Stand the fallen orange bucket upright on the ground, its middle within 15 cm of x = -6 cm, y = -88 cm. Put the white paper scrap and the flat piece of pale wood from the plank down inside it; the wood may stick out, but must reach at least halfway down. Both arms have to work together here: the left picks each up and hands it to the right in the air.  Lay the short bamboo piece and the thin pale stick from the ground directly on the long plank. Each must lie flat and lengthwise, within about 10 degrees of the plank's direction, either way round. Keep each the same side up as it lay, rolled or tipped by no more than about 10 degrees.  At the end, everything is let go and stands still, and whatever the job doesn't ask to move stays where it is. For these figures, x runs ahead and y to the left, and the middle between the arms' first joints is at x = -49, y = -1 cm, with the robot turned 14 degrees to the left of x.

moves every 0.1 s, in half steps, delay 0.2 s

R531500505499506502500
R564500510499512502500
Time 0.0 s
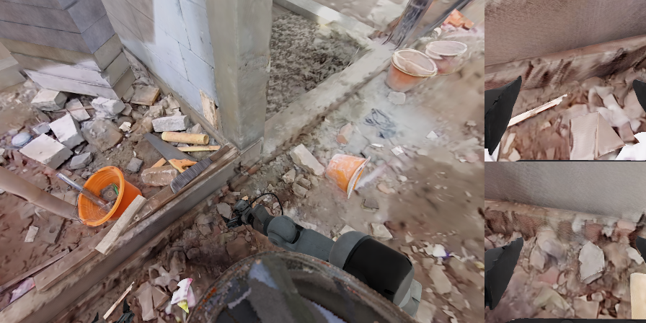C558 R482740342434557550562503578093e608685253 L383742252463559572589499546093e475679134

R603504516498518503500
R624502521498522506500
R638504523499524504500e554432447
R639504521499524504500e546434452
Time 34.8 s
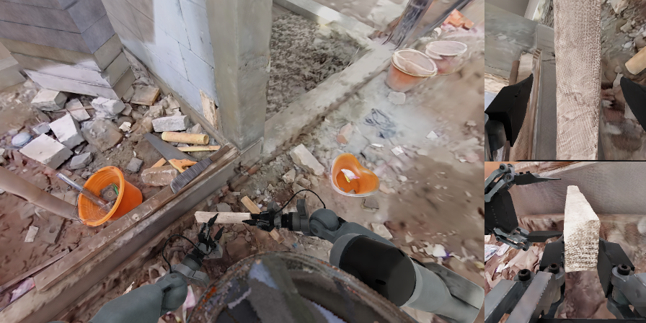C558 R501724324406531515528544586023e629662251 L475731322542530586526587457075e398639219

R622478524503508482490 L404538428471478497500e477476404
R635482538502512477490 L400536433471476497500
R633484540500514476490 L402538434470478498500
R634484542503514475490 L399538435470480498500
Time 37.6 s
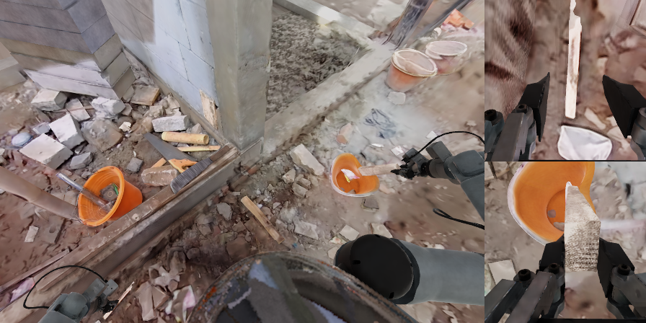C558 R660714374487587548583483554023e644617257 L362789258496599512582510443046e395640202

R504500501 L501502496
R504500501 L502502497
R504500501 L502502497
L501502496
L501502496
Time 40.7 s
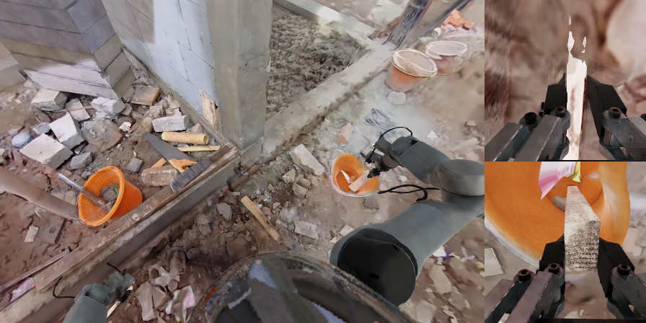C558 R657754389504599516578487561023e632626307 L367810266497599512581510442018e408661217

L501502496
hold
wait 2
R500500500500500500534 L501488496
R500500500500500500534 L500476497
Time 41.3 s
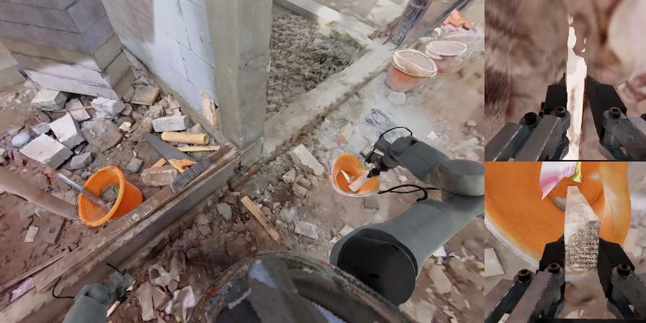C558 R657754389504599516578487561023e632626307 L367810266497599512581510442018e407660216

R499468494500500500529 L498454499
R497434490500500500512 L501442498
R459434469509498501500 L508420499498504499490
R422448448518498505500 L514404498498508499490
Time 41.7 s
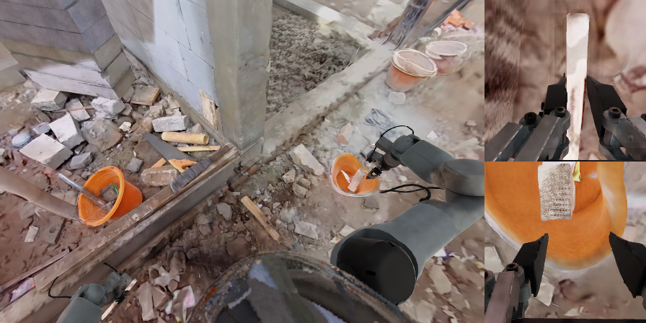C558 R657748388505599516578487561055e635624300 L366801266496599512581510442018e401652212

R386484430523496509500 L516394499501508498490
R367510432528494509500e524506378 L518394495501508498490e471422433
R353528431522492510500e514510407 L519394494500508497490e478430431
R357534429518492510500 L522392500502508497490
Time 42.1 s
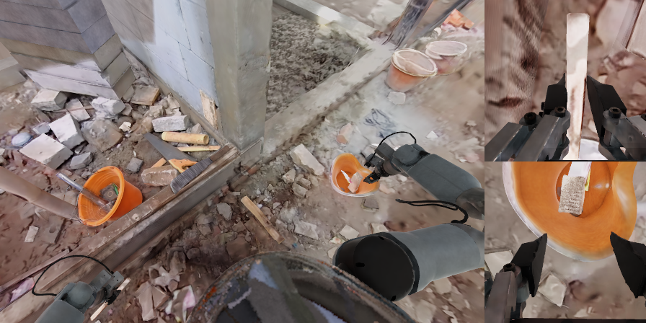C558 R641743377502594533579478558055e642622279 L366781264496599511578510438018e394635203

R353536441512494511500 L518390503503508500490
R354538447508494510500 L515392496500508500490
R352536460504494508500e496526512 L516392494500508500490
R356540458501496508500e494524533 L514392498501508498490e504454439
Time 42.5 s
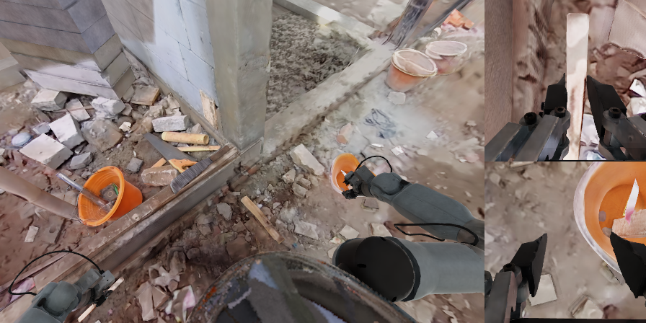C558 R614749366497590543578476558055e643627268 L369758264498599512575510434018e391621190

R354538461501494508500 L511392498501508498490e507462441
R356540458501494508500 L508390503500506500490
R355538460501494508500e482554546 L491396523502508501490
R357538461500494507500e478554556 L475404539502508501490
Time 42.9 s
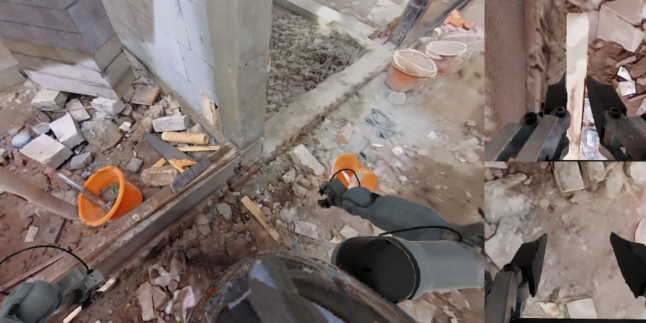C558 R587757359492589545577477559055e641636272 L371736263499599511571509430018e392611182

R358538462500494507500 L451430556502506501490
R358540459501496508500 L433452575e491504565
R362548457501496508518e454590527 L423478575499502502490e492520582
R366556455503496510518e447588527 L422492577
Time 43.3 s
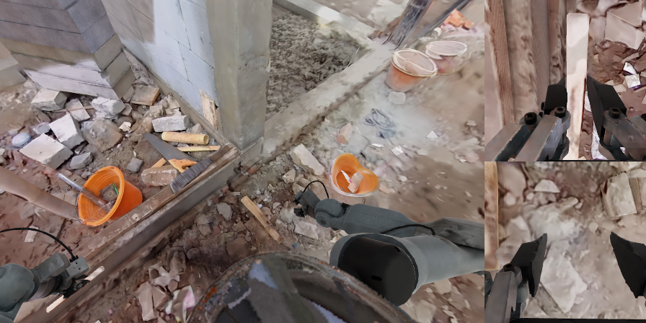C558 R560765352488588546577479561055e635650279 L363721274500599512567509427018e392607187

R395570458505494506513 L430498566
R413582454505496506500 L435496555502498501490
R442568464 L449498538
R461552473500500503500 L463498528
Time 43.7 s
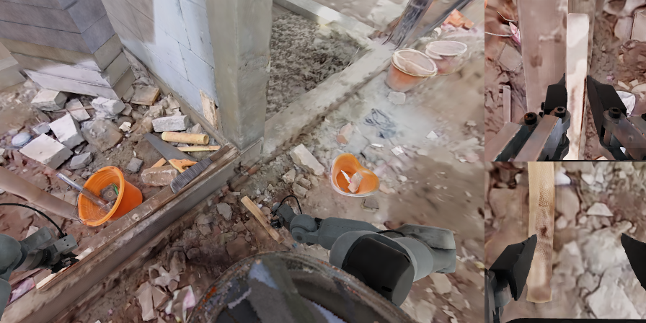C558 R537777344481585549576481562072e626666281 L351720288500599512566509425018e392611203

R481524492e484516509 L481500513
R496512492e496502512 L490500503
L497500498
hold
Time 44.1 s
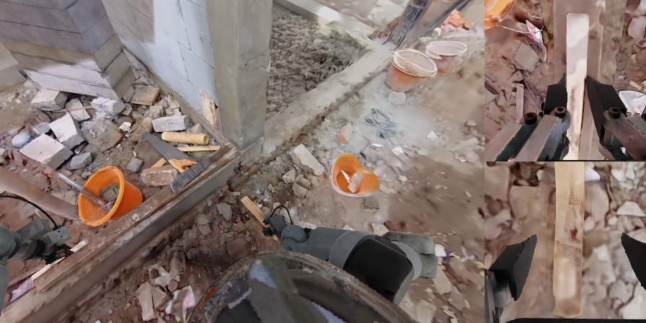C558 R532783340480585550576482562072e620674279 L346719292499599513567510426018e392613210

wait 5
R494522513 L502522501
R489544526500498500500 L502544501
R488564538 L501546498
R489576544501498498500 L498532496
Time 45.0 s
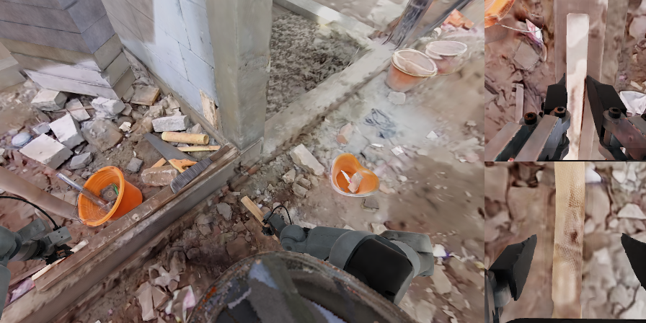C558 R530787343479584549576482563072e617676281 L346724292500599513566510426018e393614211

R489574541 L496520499
R493566534 L497518500
R494548525 L499510502
R496536517
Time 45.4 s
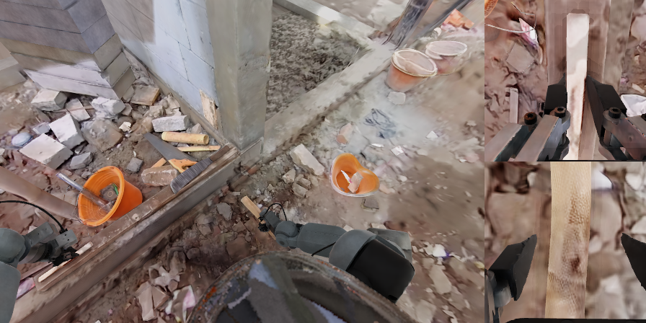C558 R527801351479584550575481563072e609682284 L346729292500599512567509426018e393617212

R496526509
R495518507
R498510503
R497504500
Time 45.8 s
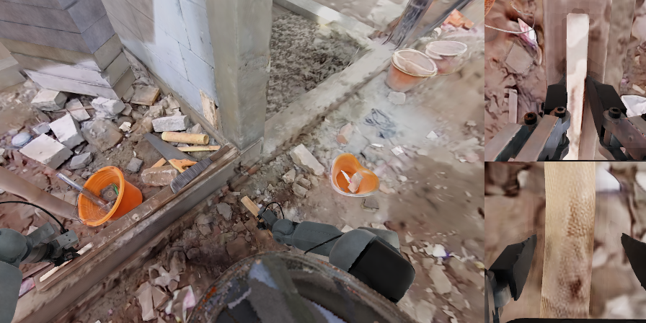C558 R527807354480584550575481563072e605685285 L346729292500599512567509426018e393618212

R500502497499500502460
R500502497499500502460
R501500498500500500460
R501500498500500500460
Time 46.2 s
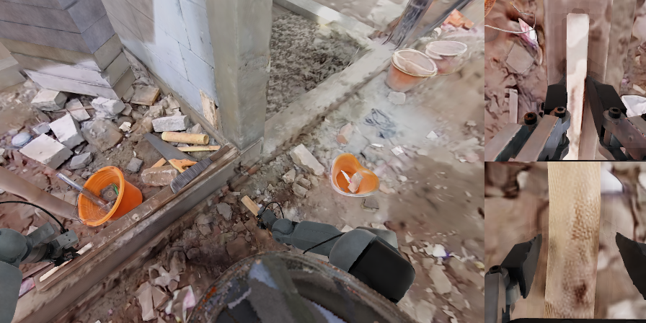C558 R526807354479584550575481563048e604686286 L346729292500599512567510426018e393618212

R501500498500500500460
R501500498500500500460
hold
hold
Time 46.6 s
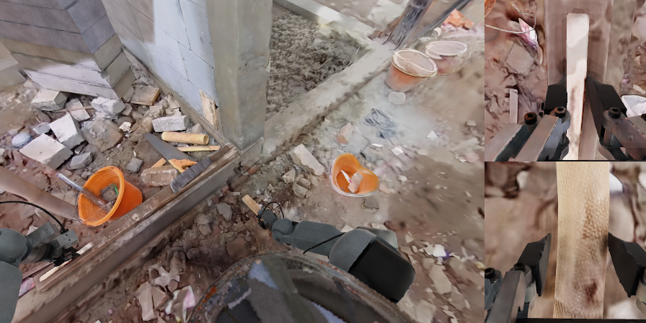C558 R526807354479584550575481563048e605685286 L346729292500599512567510426018e393618212

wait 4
R500484500 L500498500500502500514
R500466500 L500496500500502500514
R479434495500492500490 L500498500500500500511
R460410487502486501490
R424400469502474504490 L505468493
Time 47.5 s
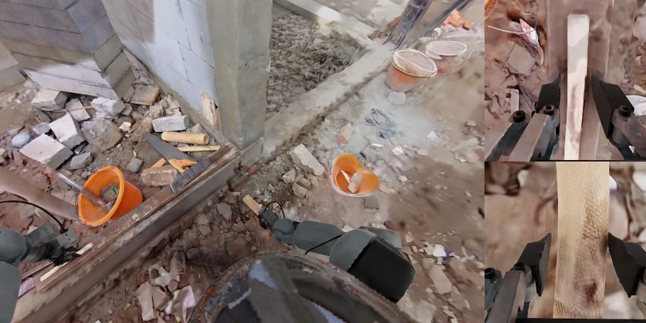C558 R527801353480585548573480565048e607683287 L346729292499599513566510426030e393617212

R401402453499464504490 L508434489
R391404446499460504490 L523416457500502500531
R389402449500460503490e497472564 L539418423500502500531
R390402448500460503490e487472574 L553446403498502499522
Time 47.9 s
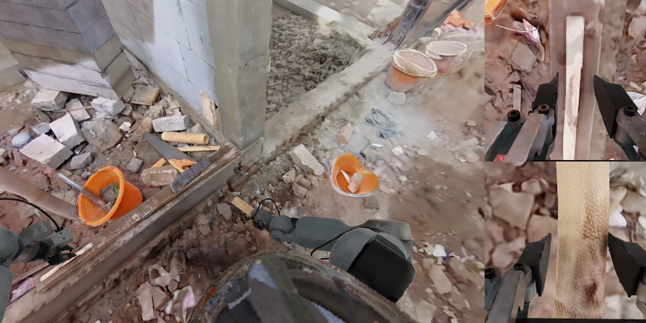C558 R511783345469585543557481580048e611677293 L347718289499599513567510426037e392611204

R392400449502458504490 L560468403500504497507
R394404446500458503490 L552484422e509504399
R394404446500460503490 L537488443e509512424
R394400453502458504490 L525492478
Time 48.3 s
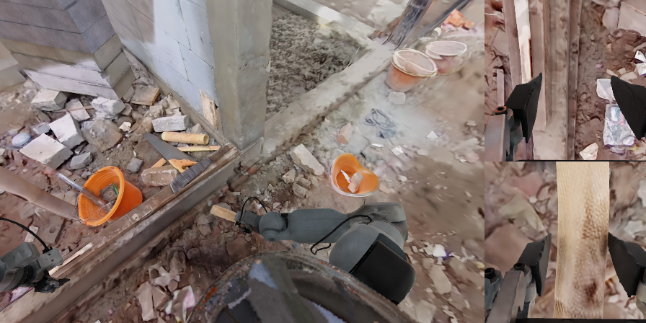C558 R490765333458585531532482593048e606670309 L356709269499599512567509426060e392605184

R398402451503458502490 L510498492
R400404452503458502490e393404625
R398404451503458502490
R401404453503458502490
